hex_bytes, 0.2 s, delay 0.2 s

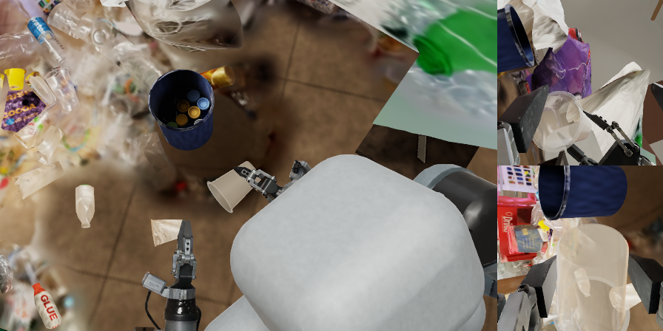R -9 1243 390, -65 54 54, 51 83 -22, 56. L -125 1208 280, 4 -24 97, 20 -95 -24, 88. Camera 1484, 0 95 31, 100 0 0

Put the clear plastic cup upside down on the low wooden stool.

A4E9797066B698B6547928037FA7FA800800800212
